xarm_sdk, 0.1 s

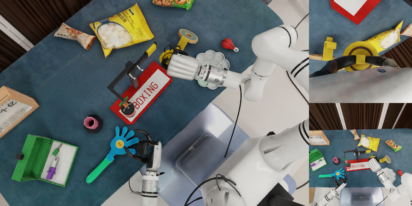R 457 -121 161, 65 -11 -76, 56 74 37, 15, tips 2 103 114, -13 119 145, -18 69 92, -34 75 80, -51 77 69. L 340 186 103, 95 27 -16, 24 -96 -18, 69, tips 1 85 132, 16 145 147, 20 69 88, 37 74 78, 53 77 69. Camera 256 158 1052, 13 -14 -98, -69 -73 1
right.set_servo_cartesian([457.1, -120.6, 160.6, 154.1, 32.8, 128.4])
right.set_gripper_position(124)
right.move_thumb(2.2, 102.7, 113.9)
right.move_index(-12.6, 118.7, 145.2)
right.move_middle(-17.9, 69.4, 92.4)
right.move_ring(-34.3, 74.7, 80.4)
right.move_little(-50.5, 76.9, 69.1)
left.set_servo_cartesian([340.3, 185.9, 102.9, -132.3, -76.2, -32.9])
left.set_gripper_position(566)
left.move_thumb(1.1, 84.8, 131.7)
left.move_index(15.8, 144.9, 147.0)
left.move_middle(20.5, 68.7, 87.6)
left.move_ring(37.1, 74.0, 77.9)
left.move_little(53.1, 77.5, 69.2)

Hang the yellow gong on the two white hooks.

right.set_servo_cartesian([447.8, -89.6, 166.6, 156.3, 38.4, 136.6])
right.set_gripper_position(0)
right.move_thumb(2.2, 102.7, 114.0)
right.move_index(-12.6, 118.4, 145.1)
left.set_servo_cartesian([340.4, 186.0, 102.9, -132.2, -76.2, -33.0])
left.set_gripper_position(629)
left.move_thumb(1.1, 85.2, 131.4)
left.move_index(15.8, 144.4, 147.1)
